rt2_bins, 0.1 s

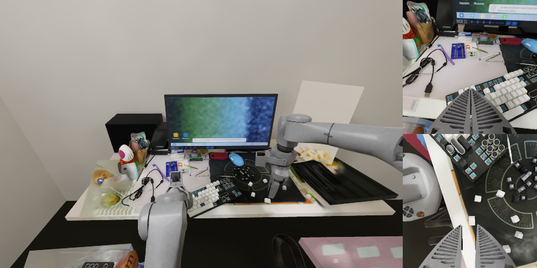R 551 -284 74, 0 0 -100, 96 -28 0, 30. L 526 119 90, 72 7 -69, 10 -100 1, 0. Base. Camera 46 25 668, 87 1 -50, 0 -100 -1

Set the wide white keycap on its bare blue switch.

0 129 128 127 128 128 128 191 129 129 127 128 128 128 255 128 128 128
